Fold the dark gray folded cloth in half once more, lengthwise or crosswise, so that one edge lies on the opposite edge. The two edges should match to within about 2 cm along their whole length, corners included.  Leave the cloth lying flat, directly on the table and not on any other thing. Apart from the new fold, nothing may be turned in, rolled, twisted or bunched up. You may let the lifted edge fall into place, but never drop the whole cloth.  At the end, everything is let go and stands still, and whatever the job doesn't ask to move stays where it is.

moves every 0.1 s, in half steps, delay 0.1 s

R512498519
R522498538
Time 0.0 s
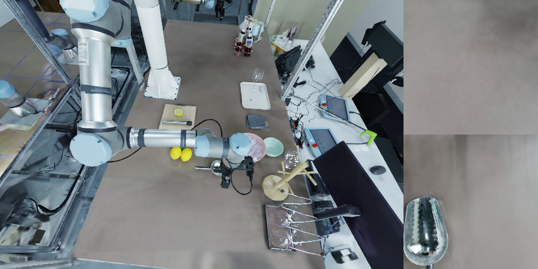C556 R533706325494600496490496401087 L552704737498600495542497409087

R543494576500498498500
R565492608
R584490643502496498500
R598488667
R608490685502496498500
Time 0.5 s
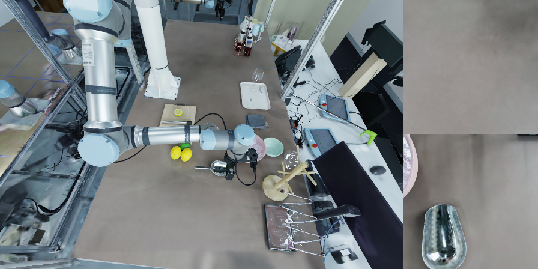C556 R543706342494600496491496401087 L552704737498600495542497409087

R613490694504494496500
R614494700504494496491
R614496702502494496491
R614502702502494496484
R614506702502496498484
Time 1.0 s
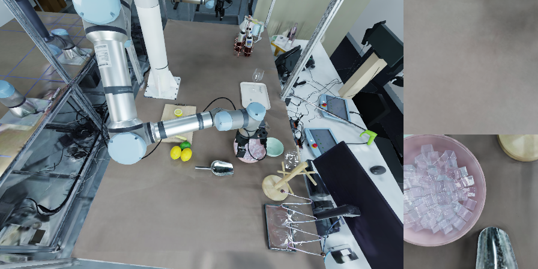C556 R560705372496600498494497400079 L552704737498600495542497409087

R614512702502496498485
R616518702502496498486
R614528700502496498485
R614536700502496496486
R611552696502496496485
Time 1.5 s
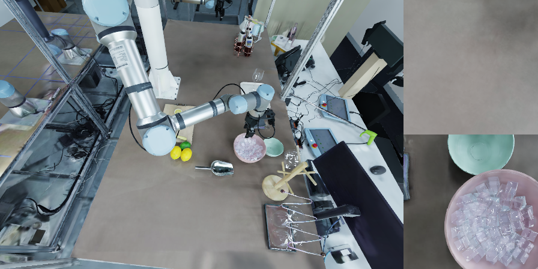C556 R576708398497600498495498400064 L552704737498600495542497409087

R611566692504496496486
R599580673504496496490
R589588654502496498491
R570590622
R555588597502496498500
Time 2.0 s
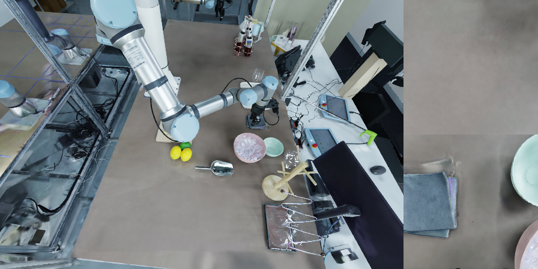C556 R591719424499600500497499400048 L552704737498600495542497409087

R539572569
R527558548
R517538531
R510524519
R507512511
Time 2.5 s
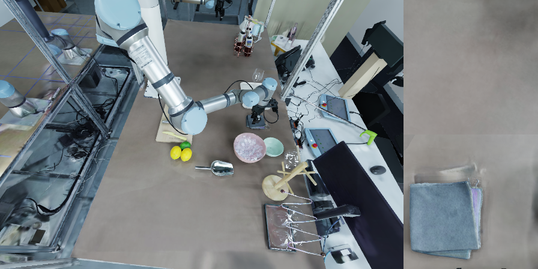C556 R596728432500600500498500400047 L552704737498600495542497409087

R503506508
R503502506
R502500504
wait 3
R510512499
R518526494
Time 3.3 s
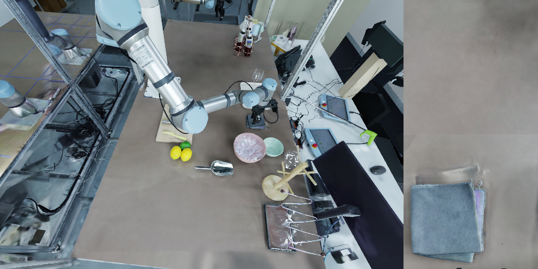C556 R596729433500600500499500400047 L552704737498600495542497409087

R529546489
R537562486
R535574487
R533584487
R523580492
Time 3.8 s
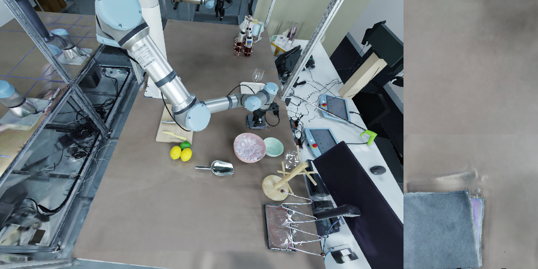C556 R601737431500600500499500400047 L552704737498600495542497409087

R516574494
R508560497
R504548498
R502536500
R500526500
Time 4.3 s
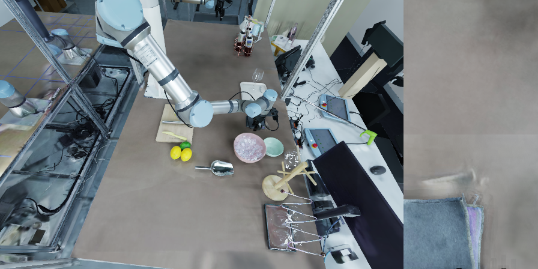C556 R603747430500600500499500400047 L552704737498600495542497409087

R500518500500498500460
R498512500500498500460
R498508500500498500460
R498504500
R495506494498500502467
